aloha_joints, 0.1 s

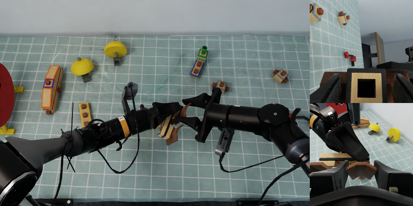R joints 12 76 -39 76 46 72, 259 -77 192, 33 80 -51, 93 -37 2, 43. L joints -40 98 -34 33 -56 -97, 271 -46 174, 40 -90 -15, -12 -22 97, 47. Camera -7 -3 852, 40 0 -92, 1 -100 0
[-0.706, 1.710, -0.601, 0.568, -0.981, -1.692, 0.47, 0.218, 1.320, -0.673, 1.329, 0.797, 1.258, 0.43]

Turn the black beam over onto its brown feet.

[-0.706, 1.711, -0.600, 0.554, -0.980, -1.683, 0.47, 0.218, 1.320, -0.673, 1.329, 0.797, 1.258, 0.00]
